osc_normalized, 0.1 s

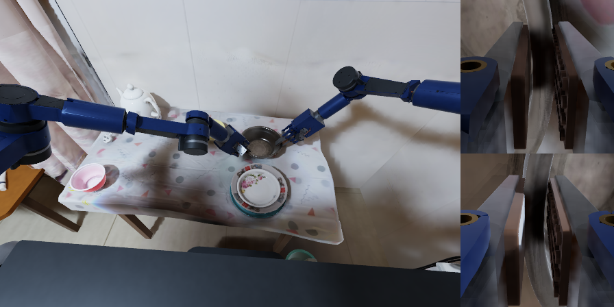R 589 -161 47, 1 58 -82, 0 82 58, 8. L 538 -22 46, 37 -44 -82, -53 63 -57, 9. Base. Head 4 51. Camera 21 6 671, 62 5 -78, 7 -100 0

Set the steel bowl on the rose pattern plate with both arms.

[-0.013, -0.003, 0.022, 0.000, 0.000, 0.000, 0.97, -0.015, -0.003, 0.022, 0.000, 0.000, 0.000, 0.96, 0.000, 0.000, 0.000, 0.000, 0.000]
